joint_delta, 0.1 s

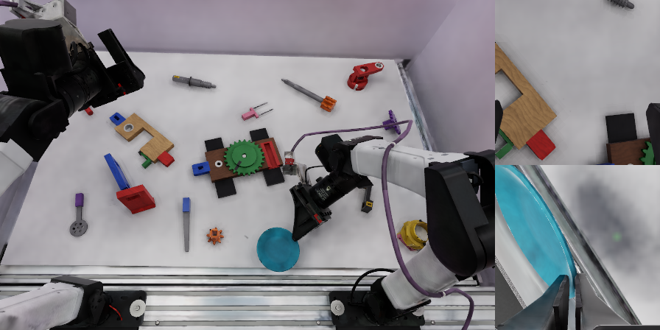R joints 17 102 52 -56 -50 -21, 154 -131 56, -38 68 -62, 33 -53 -78, 5. L joints -10 75 71 -23 -7 -26, 399 242 281, 89 -3 -46, 14 -93 34, 87. Camera -2 3 704, 46 -3 -89, 0 -100 3

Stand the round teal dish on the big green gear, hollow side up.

R501483499487501511495
